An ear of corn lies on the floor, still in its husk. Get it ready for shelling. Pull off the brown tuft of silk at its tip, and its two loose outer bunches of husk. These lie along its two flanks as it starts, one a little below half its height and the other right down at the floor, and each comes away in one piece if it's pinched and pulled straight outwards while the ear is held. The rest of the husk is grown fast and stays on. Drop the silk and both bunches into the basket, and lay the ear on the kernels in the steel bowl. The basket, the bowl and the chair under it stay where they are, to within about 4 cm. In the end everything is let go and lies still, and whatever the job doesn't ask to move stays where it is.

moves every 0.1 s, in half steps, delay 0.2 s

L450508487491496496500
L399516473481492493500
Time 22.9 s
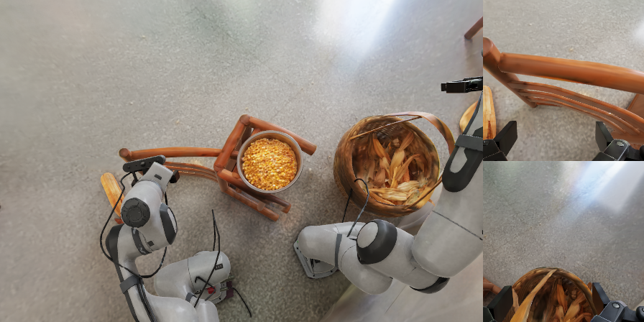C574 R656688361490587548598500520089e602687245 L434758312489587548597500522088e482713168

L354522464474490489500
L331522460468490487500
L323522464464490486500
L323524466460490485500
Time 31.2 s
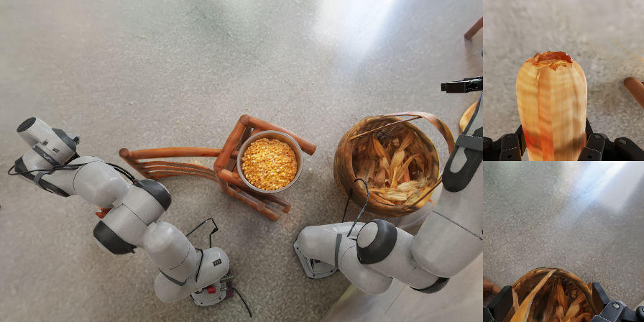C574 R656688361490587548598500520089e602687245 L352803315518594471584501555059e434704270

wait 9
L500444506502498501490
L499388512502494501490
L495336519502490501490
L490306522501488502490
L486300523501486504490
L482308522501484504490
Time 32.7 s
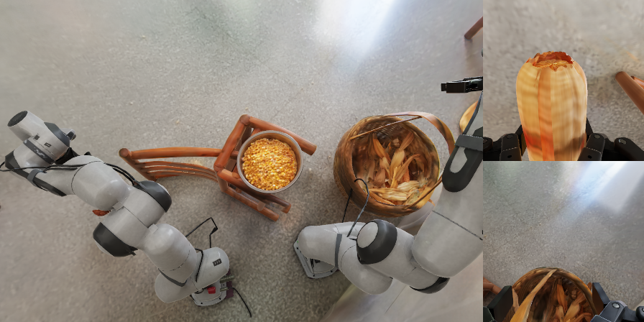C574 R656688361490587548598500520089e602687245 L353789317519594471583500556059e435703268

L487326526501484504490
L493340533499484502490
L507362543499482502490
L511390551499482502490
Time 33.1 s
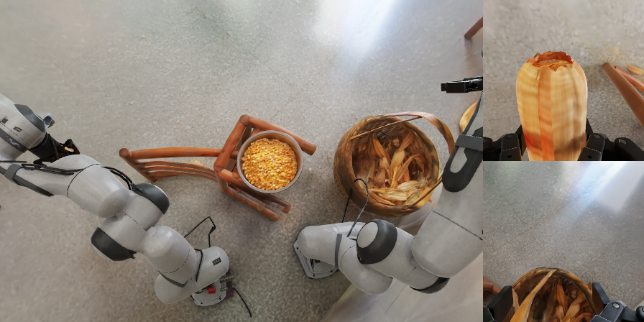C574 R656688361490587548598500520089e602687245 L354758318520594473579501562059e433703267

L506432547499488502490
L518442548500488506490
L532436552504486509490e445568529
L565432552504482509490
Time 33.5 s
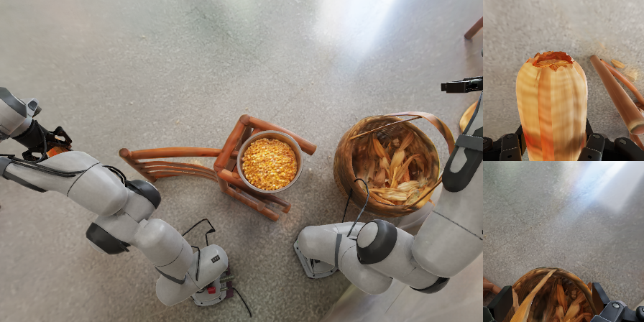C574 R656688361490587548598500520089e602687245 L359740320524594474573500568059e426709271

L590434553504478507490
L593452549503478505490
L584476541503482503490
L603486540503480503490e612400453
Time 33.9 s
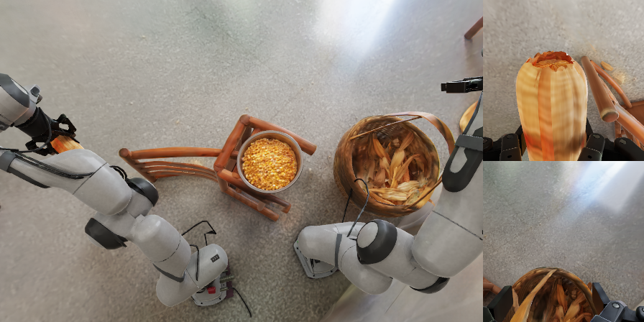C574 R656688361490587548598500520089e602687245 L369729326523595477567503575059e424713273

L632496539504474501490e637376420
L666500536504470501490e645372396
L694508533504470499490
L705524523501470496490
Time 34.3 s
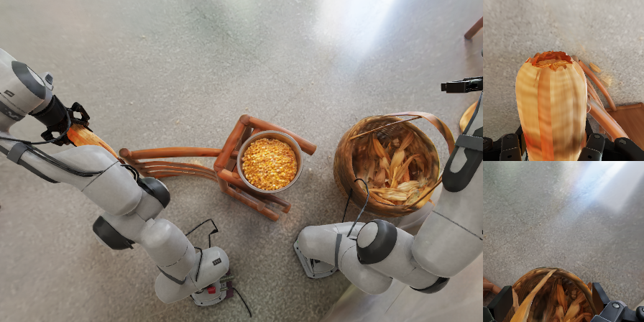C574 R656688361490587548598500520089e602687245 L383725334521596480558504581059e434705271

L700542520500468494490
L692546524499468496490
L685538528502468501490
L684524532505466503490
